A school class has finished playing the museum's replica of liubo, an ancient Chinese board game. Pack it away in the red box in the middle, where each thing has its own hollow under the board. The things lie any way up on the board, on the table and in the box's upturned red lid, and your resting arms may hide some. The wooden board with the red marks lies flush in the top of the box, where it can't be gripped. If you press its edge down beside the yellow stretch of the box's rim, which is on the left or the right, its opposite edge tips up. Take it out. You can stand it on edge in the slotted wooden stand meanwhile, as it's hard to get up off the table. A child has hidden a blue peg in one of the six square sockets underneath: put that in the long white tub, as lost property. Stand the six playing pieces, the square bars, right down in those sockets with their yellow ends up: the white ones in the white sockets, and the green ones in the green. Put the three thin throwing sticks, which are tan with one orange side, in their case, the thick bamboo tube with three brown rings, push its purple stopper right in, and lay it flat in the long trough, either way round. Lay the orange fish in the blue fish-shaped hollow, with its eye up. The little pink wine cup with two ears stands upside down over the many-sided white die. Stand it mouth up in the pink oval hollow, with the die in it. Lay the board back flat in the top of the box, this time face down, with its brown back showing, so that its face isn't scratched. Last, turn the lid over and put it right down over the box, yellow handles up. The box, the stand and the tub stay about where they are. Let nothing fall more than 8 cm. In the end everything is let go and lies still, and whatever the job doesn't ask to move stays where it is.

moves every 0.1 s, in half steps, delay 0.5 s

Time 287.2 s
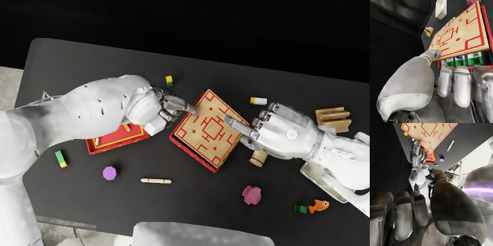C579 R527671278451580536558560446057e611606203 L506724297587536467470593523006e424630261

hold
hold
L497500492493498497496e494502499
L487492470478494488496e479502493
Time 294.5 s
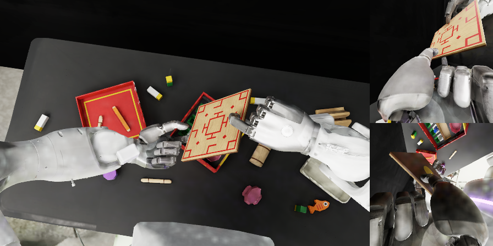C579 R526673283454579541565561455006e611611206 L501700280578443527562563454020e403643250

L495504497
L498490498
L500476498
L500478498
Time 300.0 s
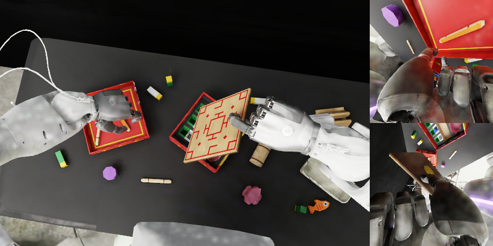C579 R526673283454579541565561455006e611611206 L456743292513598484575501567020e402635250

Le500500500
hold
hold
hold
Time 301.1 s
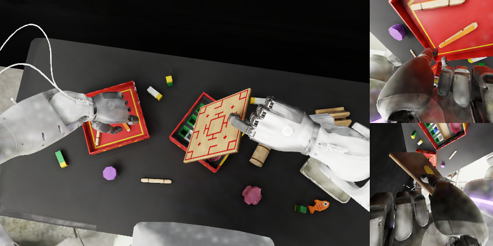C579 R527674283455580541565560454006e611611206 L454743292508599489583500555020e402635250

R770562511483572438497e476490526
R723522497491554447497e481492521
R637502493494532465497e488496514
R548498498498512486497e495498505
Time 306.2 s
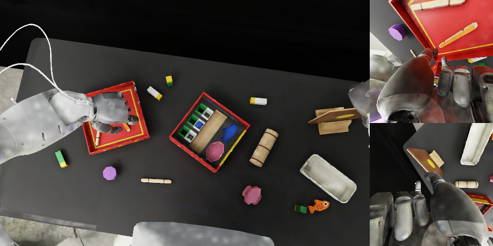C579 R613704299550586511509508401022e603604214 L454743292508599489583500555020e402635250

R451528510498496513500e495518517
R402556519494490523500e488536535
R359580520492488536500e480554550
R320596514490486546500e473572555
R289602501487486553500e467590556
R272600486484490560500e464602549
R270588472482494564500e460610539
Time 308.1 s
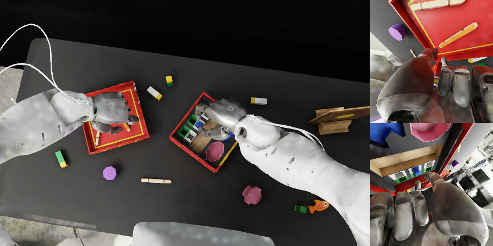C579 R509742294451587493513500401022e585651233 L454743292508599489583500555020e402635250

R496524503
R494522499
R496520499
R500522500
R500516498
R498510498
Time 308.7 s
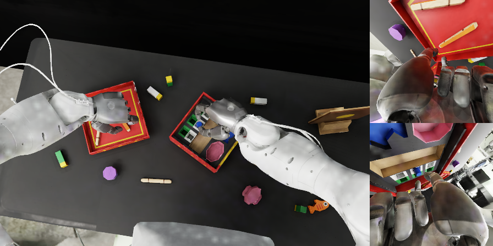C579 R509744294451587494513500401022e584653233 L454743292508599489583500555020e402635250

R498506500500498500490
R498502500500498500490
hold
hold
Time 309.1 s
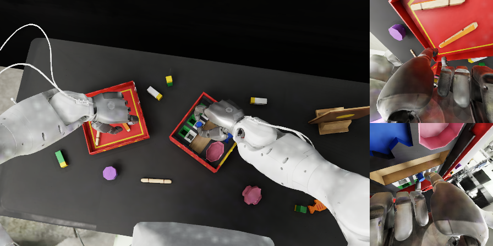C579 R509747294451587493513500401022e582656233 L454743292508599489583500555020e402635250

hold
hold
hold
R500502500
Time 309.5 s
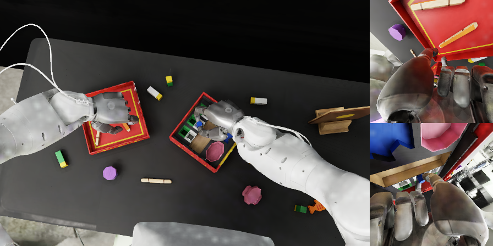C579 R508748294451587493514500401014e581656233 L454743292508599489583500555020e402635250

R500502500500500500487
R502502498500502500487
R502502498500502500489
R502502500500500500489
R500500500500500498489
R500490500
R502478500
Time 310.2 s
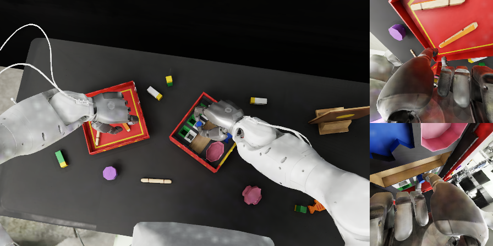C579 R508748294451587493514500401013e581657233 L454743292508599489583500555020e402635250

R502472502
R502470502
R502470502
R502472502
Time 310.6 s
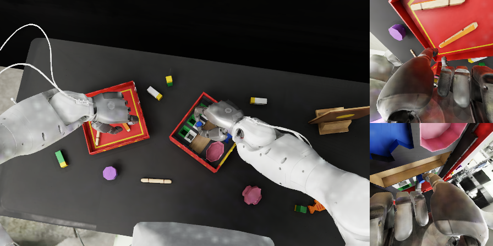C579 R508748294451587493513500401013e581656233 L454743292508599489583500555020e402635250

R500476502
R500476502
R500474502
R502472502
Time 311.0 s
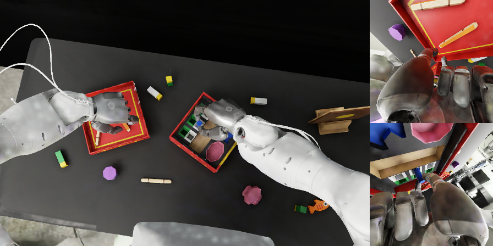C579 R508743294451587493513500401013e584652233 L454743292508599489583500555020e402635250

R502470502
R503470504
R500470502
R500476502
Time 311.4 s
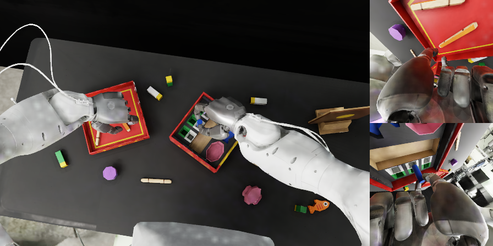C579 R508737294451587493514500401013e586648233 L454743292508599489583500555020e402635250

R500476502
R500474502
R502472502
R502470502
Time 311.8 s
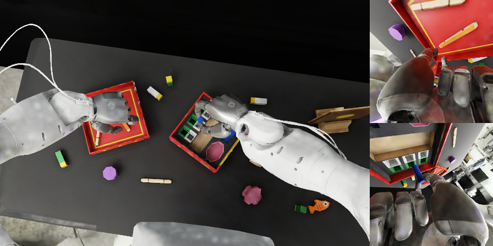C579 R508731294451587493514500401013e588644232 L454743292508599489583500555020e402635250

R502470502
R500470502
R500476502
R500488502
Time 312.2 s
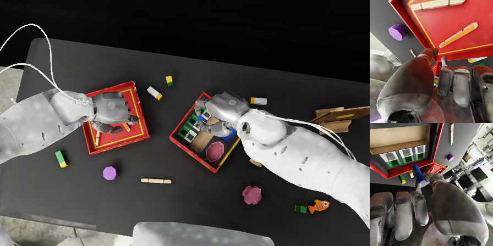C579 R508726294451587493514500401013e590641232 L454743292508599489583500555020e402635250

hold
hold
hold
R516504501e507500495
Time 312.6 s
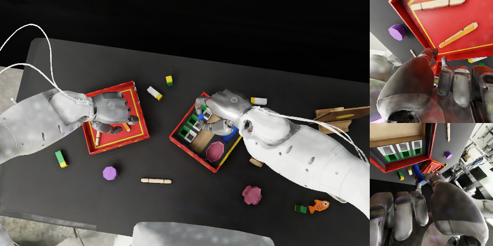C579 R508720294451587493513500401013e592638231 L454743292508599489583500555020e402635250

R560512504500508500490e525496482
R616520503502516498490e548490461
R663526495501522496490e567484442
R697530479501528496490e576482422
R714530458501532496490e579482405
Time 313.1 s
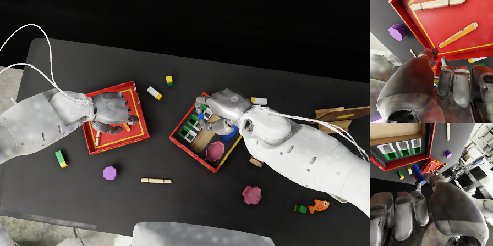C579 R509719294451587493513500401013e593637230 L454743292508599489583500555020e402635250

R714528433502534498490e575484392
R698524412502534500490e563486384
R671522398500534502490e551490382
R640520393501532504490e536496388
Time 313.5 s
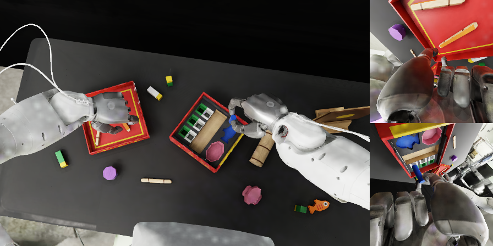C579 R536724293453588500500500400013e603635221 L454743292508599489583500555020e402635250

R605516403503526504490e524498405
R570512423503520504490e514500427
R539506453501512504490e507500456
R515502481e501500484
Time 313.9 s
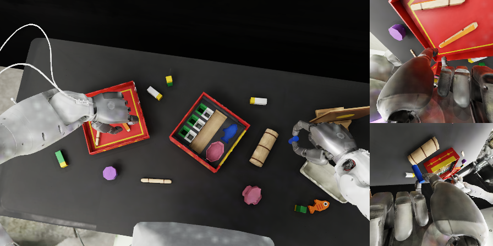C579 R579730277455589512476500403013e617632199 L454743292508599489583500555020e402635250

hold
hold
hold
hold
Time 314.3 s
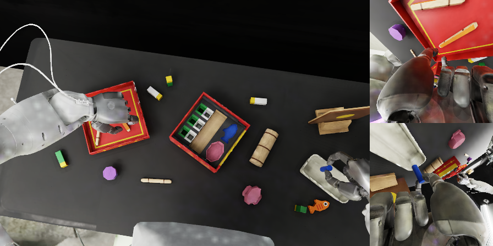C579 R599734259455587520459500409013e622631182 L454743292508599489583500555020e402635250

R500512500
R498524500
R496528501
R498528500
R498530498
R498528498
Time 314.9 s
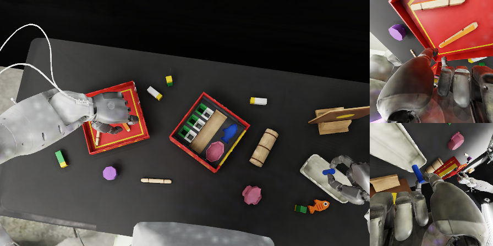C579 R600734258455587521458500409013e622631181 L454743292508599489583500555020e402635250

R498526500
R498528500
R498530498
R498524498
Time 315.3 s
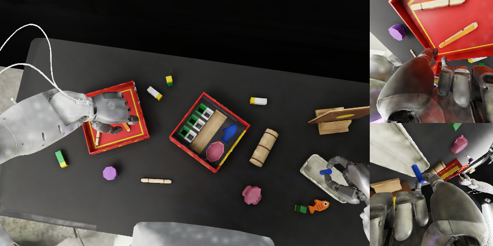C579 R600740258455587521458500409013e621634186 L454743292508599489583500555020e402635250

R496516501
R498512500
R498508500500498498516e501510492
R498502500500498498516e502506489
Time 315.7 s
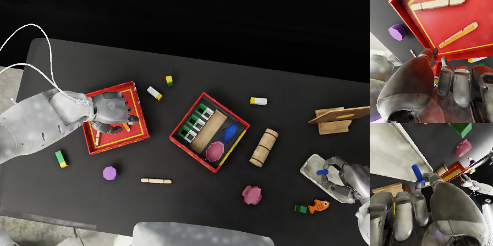C579 R600746258455587521458500409013e620637190 L454743292508599489583500555020e402635250

R501502496500500500514
hold
hold
hold
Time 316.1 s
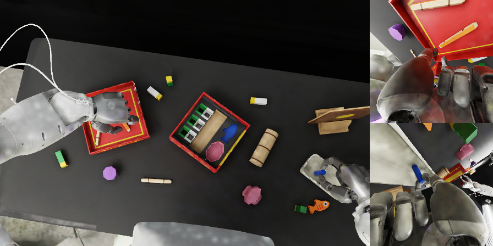C579 R599749258455587520459500409013e619640192 L454743292508599489583500555020e402635250

hold
hold
hold
R500488500
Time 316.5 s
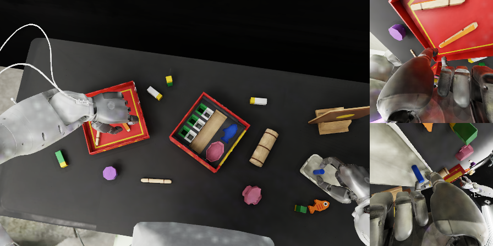C579 R599749258455587520459500409025e619640191 L454743292508599489583500555020e402635250

R500476500
R502472502
R502476502
R502476500
R500472500
R502472500
R502472500
R500482500
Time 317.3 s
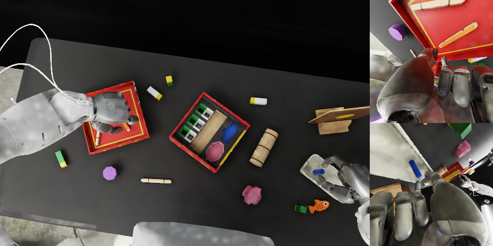C579 R599744258455587520459501409025e620638188 L454743292508599489583500555020e402635250

R500482502
R500476500
R502472500
R502472500
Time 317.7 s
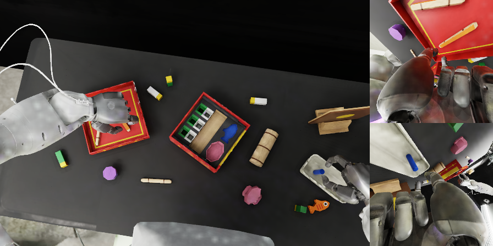C579 R599739258455587520459501409025e621634184 L454743292508599489583500555020e402635250

R502482500
R502494500
hold
hold
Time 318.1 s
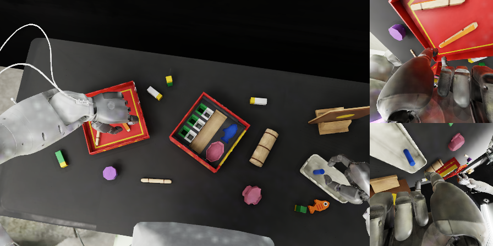C579 R599733258455587520459501409025e622632179 L454743292508599489583500555020e402635250

hold
R497506494495500497500e500500500
R493520481490498491500e500498500
R490534463485496484500e500496502
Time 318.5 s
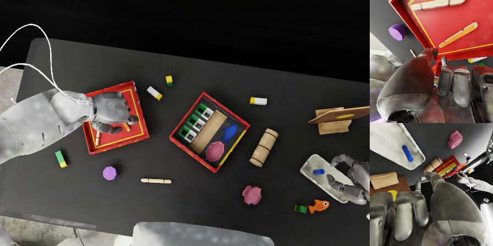C579 R599731258455587521459501409025e622631176 L454743292508599489583500555020e402635250

R489546449480494475500e501494504
R492546442478490467500e499492506
R497542438479490463500e499490506
R502532443485490462500e499490504
R507522448491488461500e499490504
R511510458496490462500e499490504
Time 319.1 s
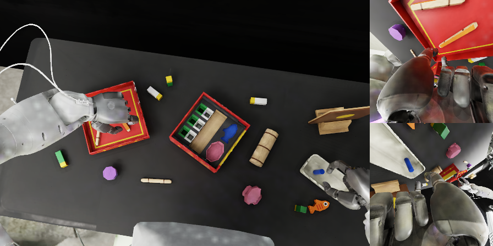C579 R598737252464592511461496408025e622631176 L454743292508599489583500555020e402635250

R511500472499492468500e500492502
R509496482500492476500e500494502
R504496489502496486500e500496502
Re500498502
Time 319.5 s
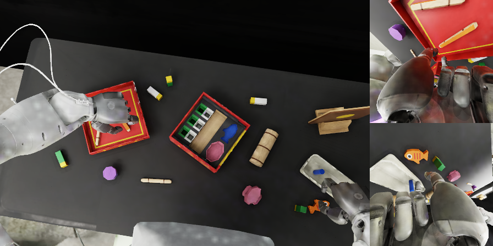C579 R598745238490599497467494406025e622629177 L454743292508599489583500555020e402635250

hold
hold
hold
hold
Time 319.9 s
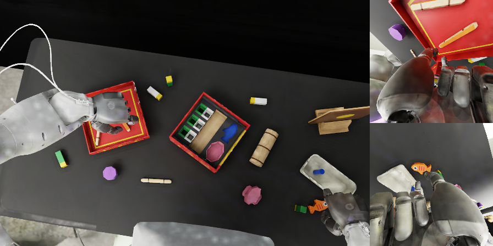C579 R600746232512599495471499404025e622627177 L454743292508599489583500555020e402635250

R500512502500500502521
R500524502500500500521
R500530498498498500512
R500530498
R500530498e497522519
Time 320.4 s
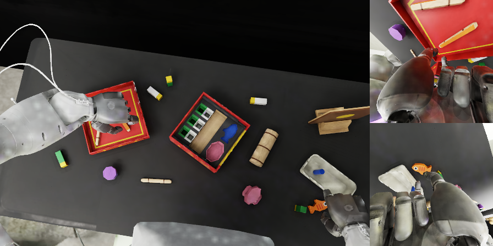C579 R600746232513599496471500404025e622627178 L454743292508599489583500555020e402635250

R500530498e498526514
R499522496
R498522498
R500526500
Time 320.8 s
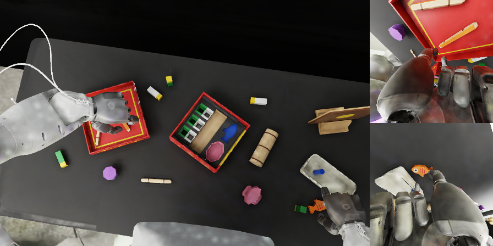C579 R601750233513599496472500404045e621629184 L454743292508599489583500555020e402635250

R500522498
R500514498e501516494
R500510498e502514487
R501506494500500500482
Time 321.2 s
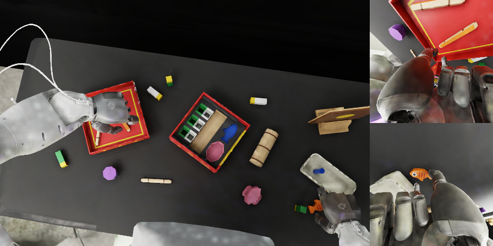C579 R601755233513599496472500404046e621633187 L454743292508599489583500555020e402635250

R500502500500500500482
R500500500500500500492
hold
hold
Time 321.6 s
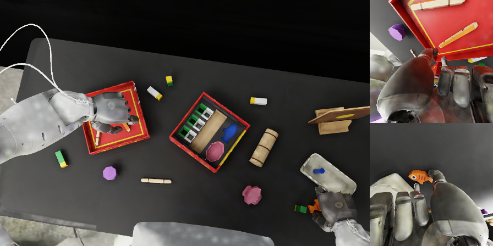C579 R600759233513599496472500404046e620636190 L454743292508599489583500555020e402635250

hold
R502504500
R500506500
R500504498500500498472
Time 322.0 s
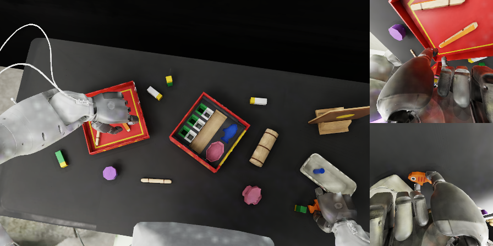C579 R600760233513599496472500404029e620637189 L454743292508599489583500555020e402635250

R500502498498500498472
R502502498498500500473
R502502498500500500473
R500502498500500500473
R500490498
R502478498
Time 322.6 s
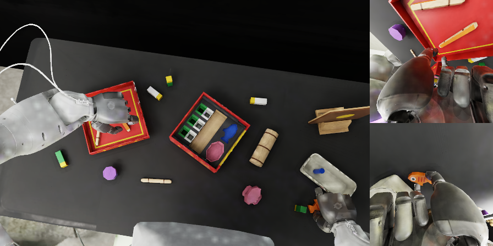C579 R600760233513599497472500404029e620637190 L454743292508599489583500555020e402635250

R502472502e509488456
R500472502e508490452
R502472498
R500470500
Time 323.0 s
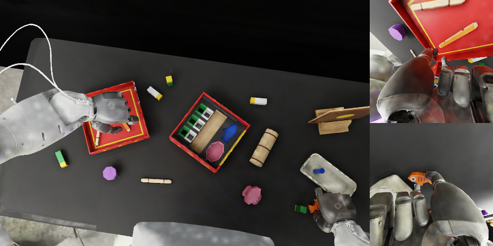C579 R600760233513599496472500404029e620637189 L454743292508599489583500555020e402635250

R500472500
R502474502
R502474502
R500472500
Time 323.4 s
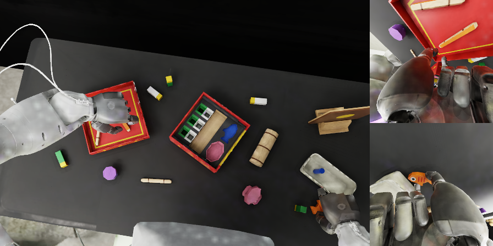C579 R600754232513599496472500404029e622634181 L454743292508599489583500555020e402635250

R500472500
R500472502
R500472502
R502472500
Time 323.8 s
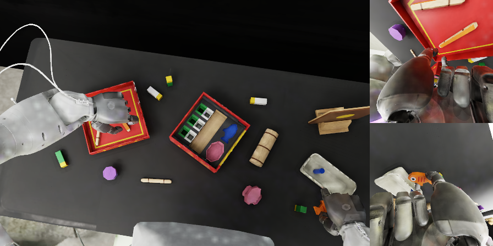C579 R601748232513599496472500404029e622632173 L454743292508599489583500555020e402635250

R502470500
R500474502
R500488502
hold
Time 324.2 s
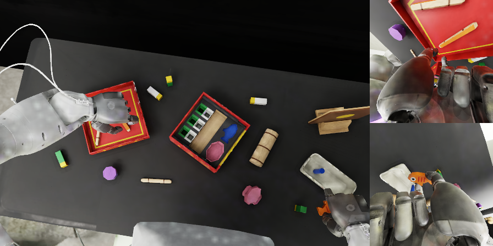C579 R600742232513599496472500404029e622632163 L454743292508599489583500555020e402635250

hold
hold
R503498504498498498490e501498504
R511498514497494494490e505496519
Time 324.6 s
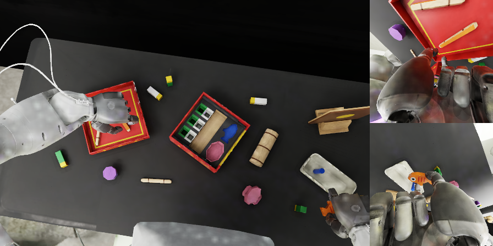C579 R601737233513599496472500404029e620633155 L454743292508599489583500555020e402635250

R517500530494488487490e509490543
R520498545491480481490e511490567
R511500563488476480490e509492586
R497496588490472479490e504496605
R473496602489470482490e495506616
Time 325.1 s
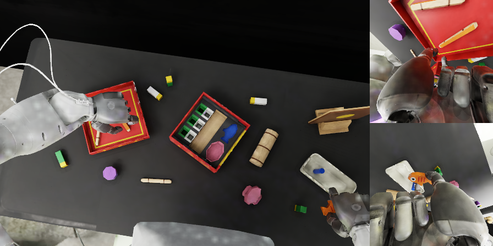C579 R601737234515599496473500404029e620633157 L454743292508599489583500555020e402635250

R442500609489470484490e484518622
R408504613492470489490e470530625
R378508608493470495490e458540621
R352508594494474501490e446548613
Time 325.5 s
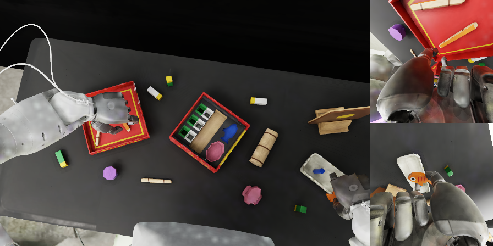C579 R605736248531595493490496401029e621632175 L454743292508599489583500555020e402635250

R335508579493478505490e436556602
R328508560491480510490e432560587
R330506539490484514490e431558571
R346502522491488516490e434552554
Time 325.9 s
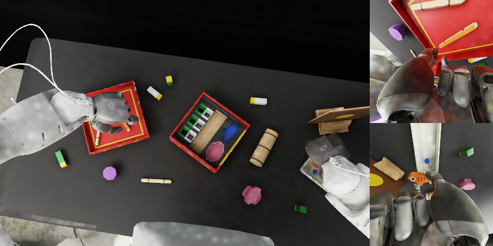C579 R591735269540591495508490401029e617636196 L454743292508599489583500555020e402635250

R370500510492490514490e442544540
R403500502493494509490e456532526
R443498500495496507490e474520515
R480500499e490508504
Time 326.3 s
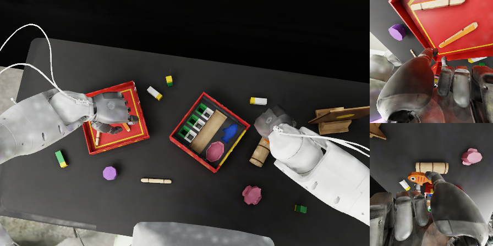C579 R558736286537593496524486404029e605647216 L454743292508599489583500555020e402635250

hold
hold
hold
hold
